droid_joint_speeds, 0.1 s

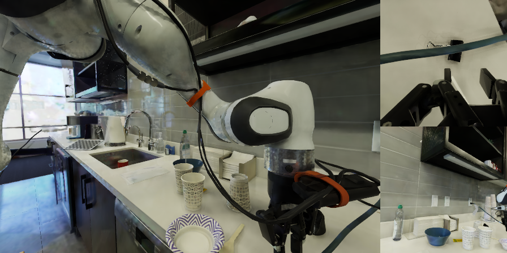R joints -27 21 -13 -109 0 130 -99, 469 -408 61, -6 -5 -100, -87 50 2, 38. Camera 118 -462 346, 73 68 -8, 68 -73 0

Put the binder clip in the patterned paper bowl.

[0.00, 0.01, 0.00, 0.01, -0.01, -0.02, 0.02, 0.54]
